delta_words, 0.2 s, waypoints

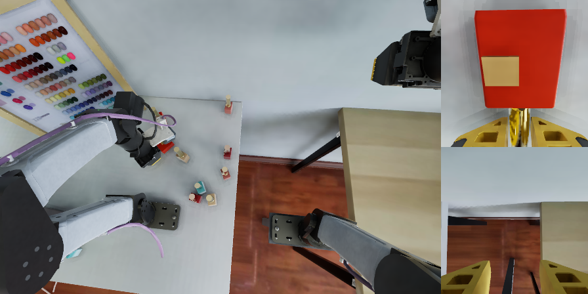R 278 295 226, 3 88 48, 100 1 -9, 34. L -251 591 173, -1 100 1, 68 1 -74, 13. Camera 606, -5 95 31, 100 6 0

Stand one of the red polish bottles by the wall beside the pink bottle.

R tipaway 0 open 1 L away 8 tipnear 1 cw 9 tipright 1 close 13
